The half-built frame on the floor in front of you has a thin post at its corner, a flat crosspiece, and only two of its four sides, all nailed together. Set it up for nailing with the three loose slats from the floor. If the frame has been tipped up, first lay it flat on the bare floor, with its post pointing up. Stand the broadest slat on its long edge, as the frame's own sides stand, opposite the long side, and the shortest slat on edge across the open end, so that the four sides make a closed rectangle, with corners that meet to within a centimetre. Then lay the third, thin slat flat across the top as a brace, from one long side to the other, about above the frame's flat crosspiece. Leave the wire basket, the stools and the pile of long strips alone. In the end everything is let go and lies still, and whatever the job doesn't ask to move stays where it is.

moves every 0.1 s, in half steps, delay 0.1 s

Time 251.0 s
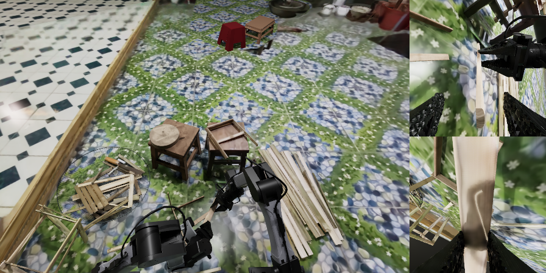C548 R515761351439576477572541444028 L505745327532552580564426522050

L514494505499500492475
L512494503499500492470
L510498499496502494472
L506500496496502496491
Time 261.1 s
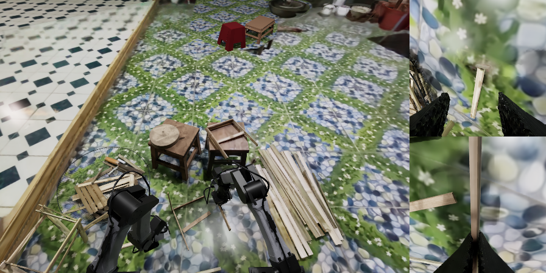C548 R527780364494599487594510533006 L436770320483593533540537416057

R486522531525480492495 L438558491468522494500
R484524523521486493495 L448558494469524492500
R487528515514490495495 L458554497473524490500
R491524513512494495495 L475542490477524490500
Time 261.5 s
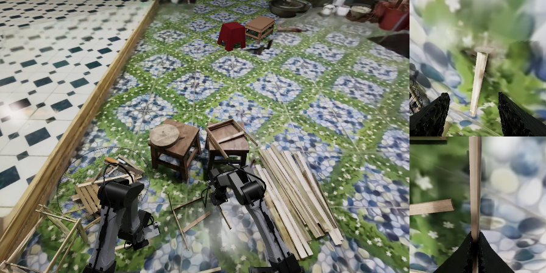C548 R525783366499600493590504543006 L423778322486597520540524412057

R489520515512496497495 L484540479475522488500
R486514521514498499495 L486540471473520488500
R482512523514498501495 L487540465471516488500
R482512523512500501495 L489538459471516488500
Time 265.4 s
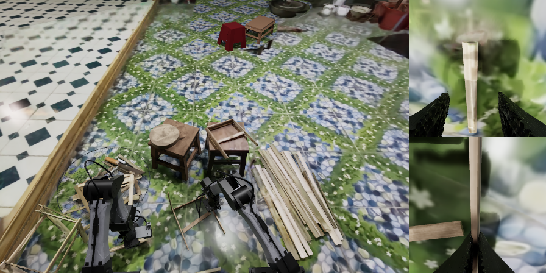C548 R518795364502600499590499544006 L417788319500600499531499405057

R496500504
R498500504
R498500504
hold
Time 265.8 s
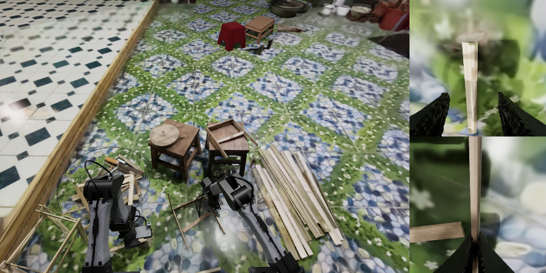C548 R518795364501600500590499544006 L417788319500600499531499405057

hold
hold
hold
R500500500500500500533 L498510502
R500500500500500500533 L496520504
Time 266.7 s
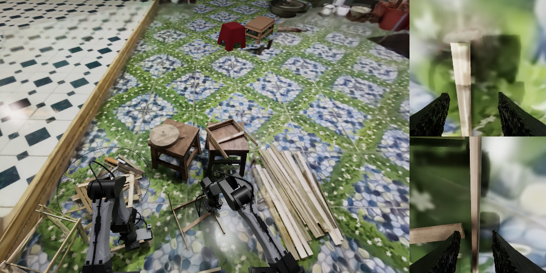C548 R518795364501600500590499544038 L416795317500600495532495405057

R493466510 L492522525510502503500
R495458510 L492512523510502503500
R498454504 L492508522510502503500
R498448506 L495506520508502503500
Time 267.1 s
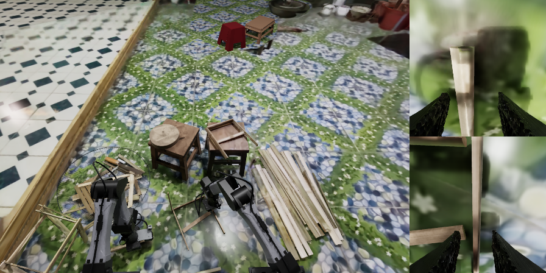C548 R517795365501600500590499544038 L416798318500600496532497405057

R495442508 L495504518508502503500
R495438510 L495504518506502502500
R493432512 L495504518508502503500
R493432512 L495504518508502503500
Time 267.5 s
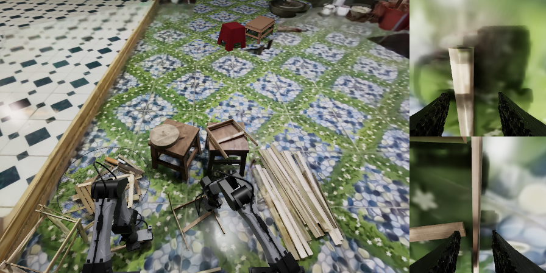C548 R517794365501600500590499544038 L416799318500600496532497405057

R498442506 L495502516506502502500
R500450502 L495502516506502502500
R502456498 L495502514506502502500
R502458498 L495502514506502502500
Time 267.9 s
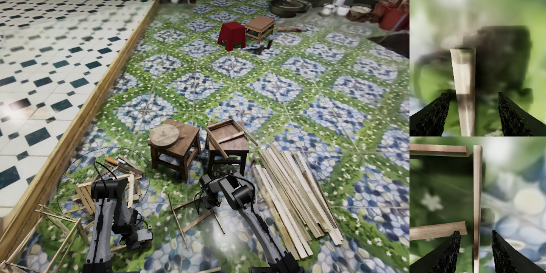C548 R516791366501600501590499544038 L416799318500600497532497405057

R502458498 L495502514506502502500
R502458500 L495502514506502502500
R500462502 L495502514506502502500
R498472504 L495502514506500502500
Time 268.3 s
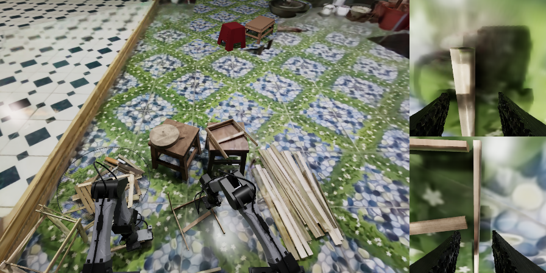C548 R516788366501600500590499544038 L416799318500600497531497405057

R500488500 L497502512
R504502494 L497502512
R505508492 L497502512
R504506494 L497502512
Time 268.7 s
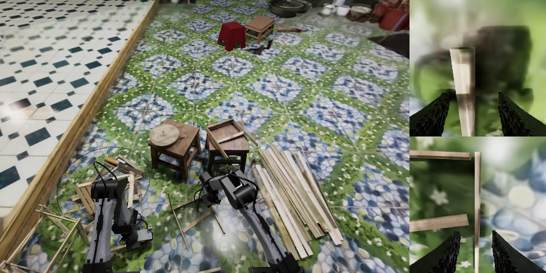C548 R516785367501600500590499544038 L416799318500600497531497405057

R502506498 L497502512
R502506500 L497502512
R500504502 L497502512
R500504502 L497502512
R500504502 L497502512
R500504502 L497502512
R500504502 L497502512
R500504502 L497502512
L497502512
L497502512
L497502512
L497502512
L497502512
L497502512506500502460
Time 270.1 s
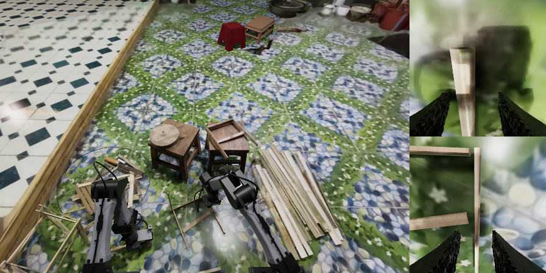C548 R516785366501600500590499544038 L416799318500600497531497405057

L497502512504500502460
R500504500 L498502506502500500461
R500504498 L498502500500500500481
R500504498 L498500498500500500483
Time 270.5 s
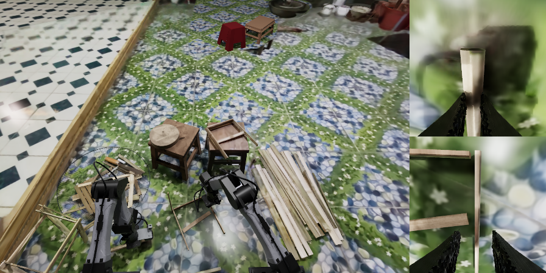C548 R516785367501600500590499544038 L415799320499600499531500405018

R500504498 L498500498500500500483
R502504498 L500500500500500500483
R502504498 L500502500
R502504498
R500504496
R500504498
R499498490504494500500 L498494500
R499492480506490498500 L498486498
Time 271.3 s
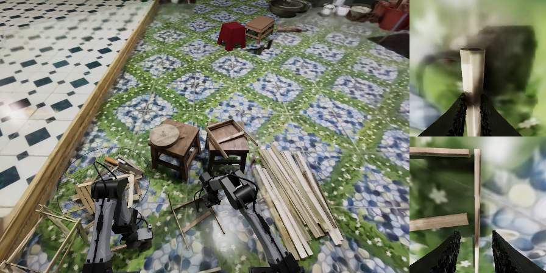C548 R516785366501600500590499544038 L415799320499600499531500405018

R495480454512480497507 L500478500
R484456441520468495507 L502468504498500500490
R470442476524472502500 L502470504
R450424498531470508500 L512450505492500497490
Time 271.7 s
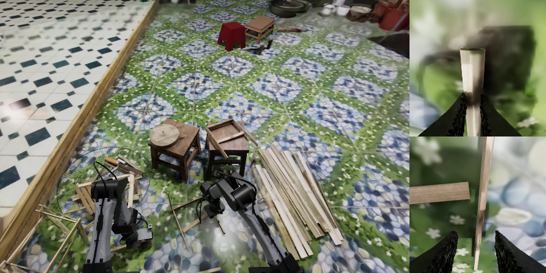C548 R521788350510599497584493553044 L415798320499600499531500405018

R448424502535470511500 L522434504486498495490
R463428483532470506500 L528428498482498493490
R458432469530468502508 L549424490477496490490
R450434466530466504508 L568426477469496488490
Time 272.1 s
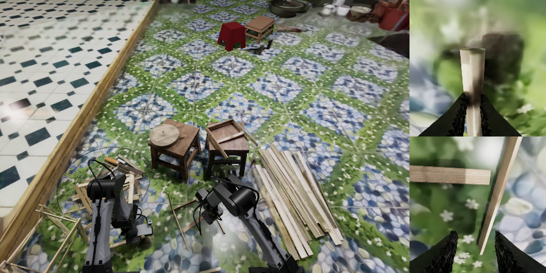C548 R517782344508599509576488563048 L417791323499600496531497405018

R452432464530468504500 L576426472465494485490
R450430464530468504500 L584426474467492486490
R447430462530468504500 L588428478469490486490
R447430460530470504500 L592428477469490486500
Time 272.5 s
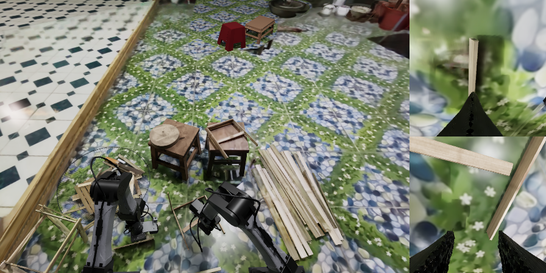C548 R512776333509598518564480574051 L427783321503599484530484406000

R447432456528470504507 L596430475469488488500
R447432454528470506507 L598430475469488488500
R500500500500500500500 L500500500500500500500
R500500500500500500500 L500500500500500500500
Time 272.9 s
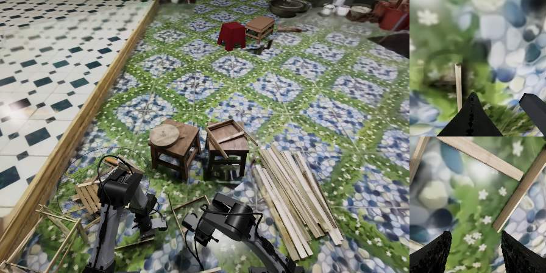C548 R507771324507596527551473582058 L438778321506597476529475408000

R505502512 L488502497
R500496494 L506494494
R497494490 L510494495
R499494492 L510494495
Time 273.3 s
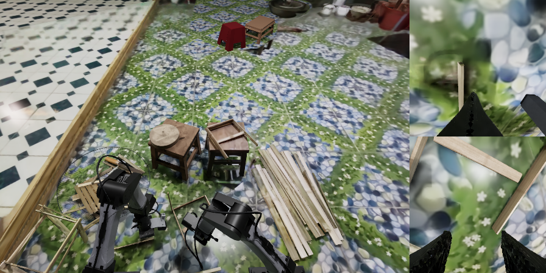C548 R507772326508596527553473580058 L436779321506597477531476408000

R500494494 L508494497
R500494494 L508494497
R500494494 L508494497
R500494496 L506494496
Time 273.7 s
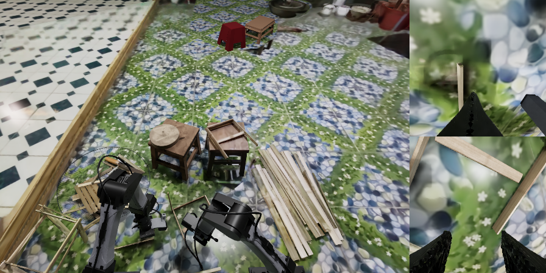C548 R508772325508596527553473581058 L437779321506597477530476408000

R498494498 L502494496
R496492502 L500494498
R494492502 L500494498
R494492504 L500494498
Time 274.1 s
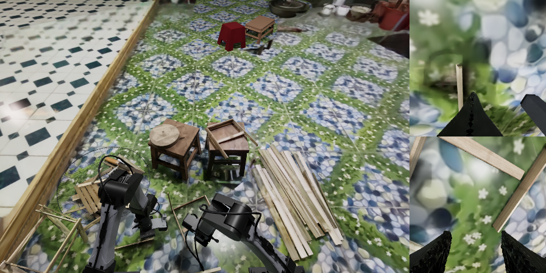C548 R508773325509596526552473581058 L437779321506597477529476407000

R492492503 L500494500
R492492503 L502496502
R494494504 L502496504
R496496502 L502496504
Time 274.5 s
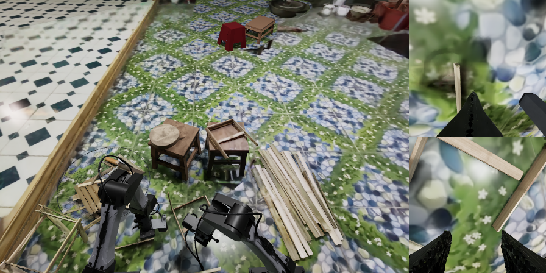C548 R508772325508596527552473581058 L437779320505597476529475408000

L502496506
L502496506
L502498506
L502498504
hold
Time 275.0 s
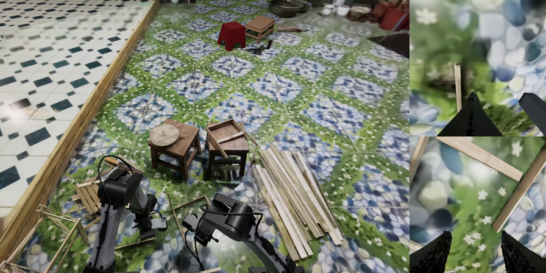C548 R508772325508596527552473581058 L437778321506597476529475408000

hold
L490500499504500500539
L480502499508502503539
L452508492516504505540
L427514489524506506520
L426518499525506508513
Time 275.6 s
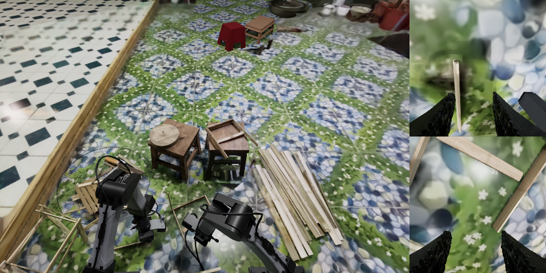C548 R508772325508596526552474581058 L434778319506597478530477408049

L431524509527510510500
L444526522529512510500
L448528522527512510500
L451528510521510510500
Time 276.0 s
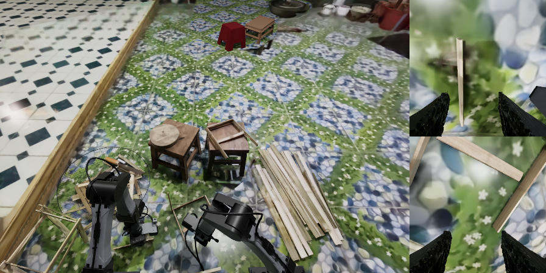C548 R508772325508596526552474581058 L425780319505599489530488405057

L456528499515510511500
L463530491509510511500
L469530486507508511500
L471530484507508509500
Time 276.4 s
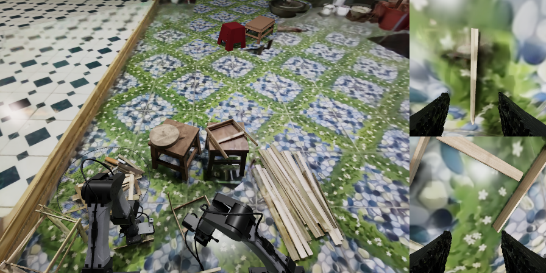C548 R508772325508596526552474581058 L420782321503600495528494404057

L473530482505506508500
L473530480505506508500
L475528482505506510500
L479524482503504508500
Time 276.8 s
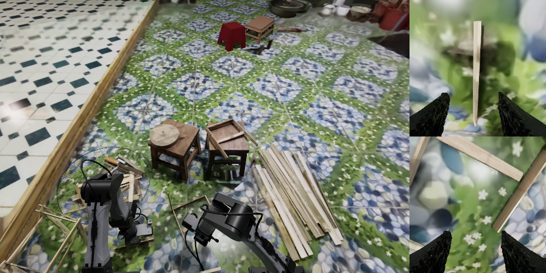C548 R508772325508596526552474581058 L419783320503600498527497404057

L483520483501504508500
L485516483499502508500
L485516481499502508500
L486516479499502508500
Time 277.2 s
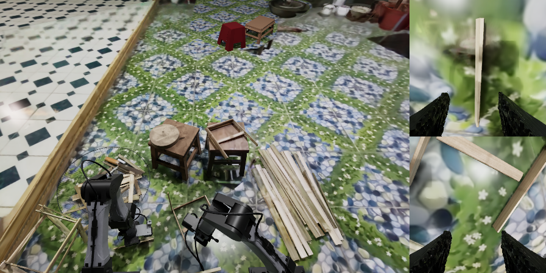C548 R508772325508596526552474581058 L418784321502600500527499404057

L486516479499502508500
L487512481498502506500
L491508491
L496502502
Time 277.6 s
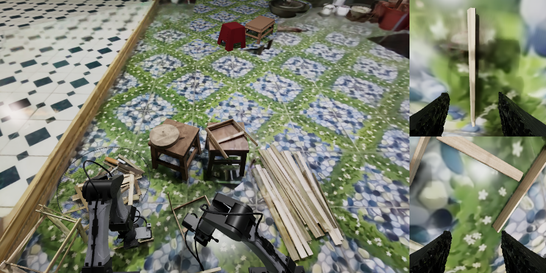C548 R508772325508596526552474581058 L417786318500600498526498403057

hold
hold
hold
hold
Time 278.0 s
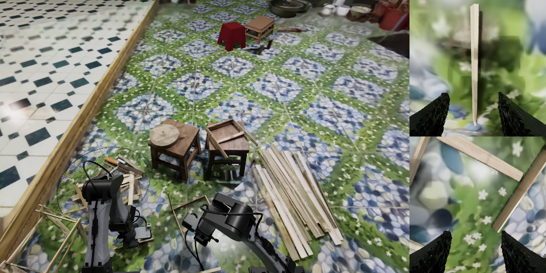C548 R508772325508596526552474581058 L416786318499600499526500403057

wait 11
L498512496500500500495
L496522496500500500495
L496532498500500500494
L495534510
L492530523510502501500
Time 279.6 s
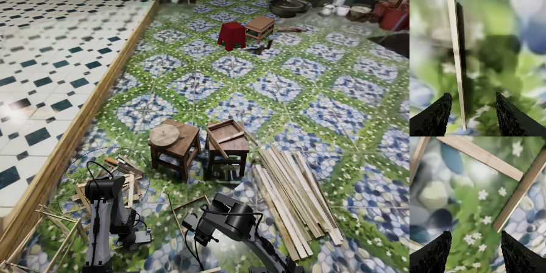C548 R508772325508596526552474581058 L416790313499600494525494403051

L492522529512502501500
L492518529512502501500
L494516530510500501500
L494518526508500501500
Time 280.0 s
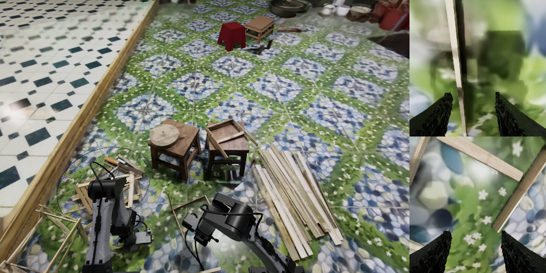C548 R508772325508596526552474581058 L416794314499600495525496403050

L494516524508500501500
L494516524508500501500
L494516522508500501500
L496510522508500501500
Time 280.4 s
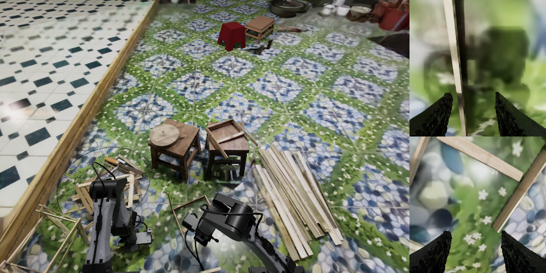C548 R508772325508596526552474581058 L416796314499600495525495403050

L496506524510500501500
L496502524510500501500
L496502522508500501500
L497502520508500501500
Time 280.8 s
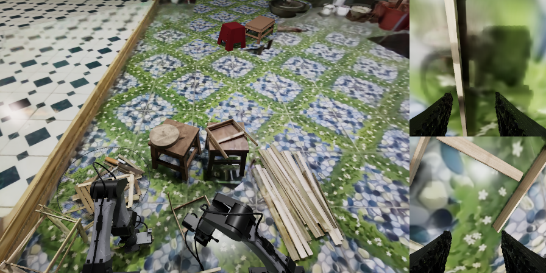C548 R508772325508596526552474581058 L416797315499600496525496403050

L497502518506500500500
L497500518506500500500
L497500512
L497500508
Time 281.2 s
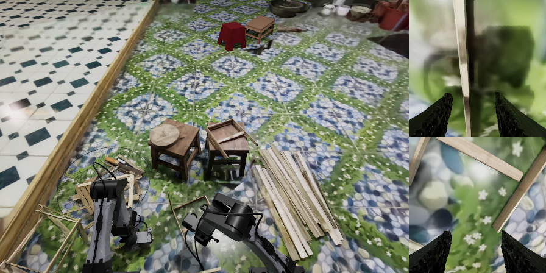C548 R508772325508596526552474581058 L415797317499600498525499403050

L498500504
hold
hold
hold
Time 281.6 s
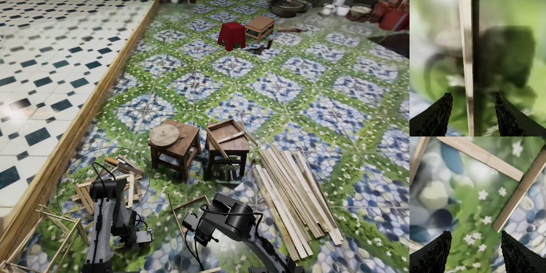C548 R508772325508596526552474581058 L415797317499600499525499403050

hold
R500500500500500500508 L500500500500500500465
R500500500500500500508 L500500500500500500465
L500500500500500500482
hold
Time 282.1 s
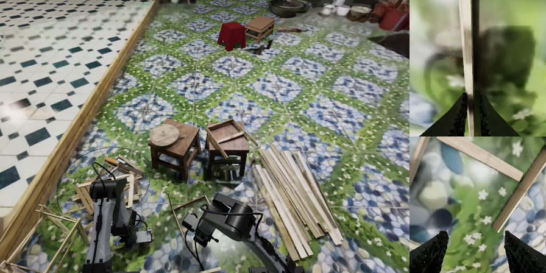C548 R508772325508596526552474581065 L415797317499600499525499403016

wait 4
L500500500500500500493
L500500500500500500493
hold
hold
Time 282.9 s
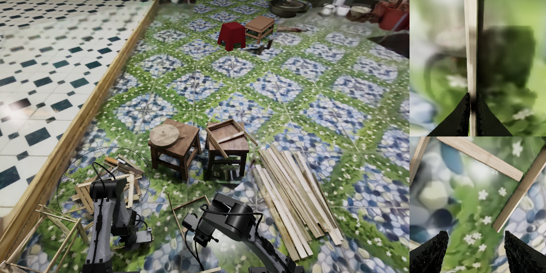C548 R508772325508596526552474581065 L415797317499600499525499403009

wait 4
R512498501496500500500
R526494500494500502500
R552488500490498503500 L500500500500500500490
R572484503488498505500 L500500500500500500490
R566486507488498505500 L500500500500500500495
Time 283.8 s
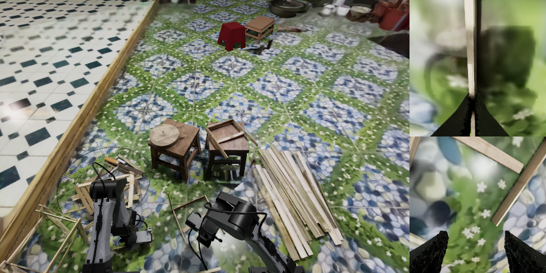C548 R516770324508597522554477581065 L415797317499600499525499403005

R562486507490494505500 L500496500500500500495
R560486504489492507500 L500490500500500500495
R570484501490492505500 L500486500
R576482504490492505500 L508474499
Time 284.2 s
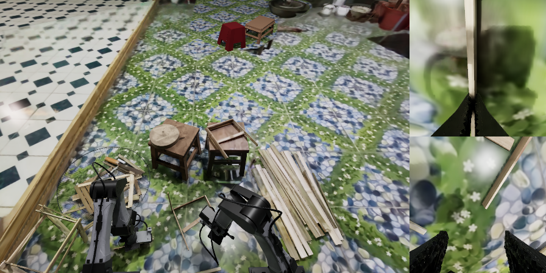C548 R527767325507598518555481581065 L415797317499600499525499403005

R574482503490490505500 L514460499500498500495
R574484503490490505500 L520448499
R574484501490488505500 L538442505500494500495
R576484500490488505500 L556442502500492500495
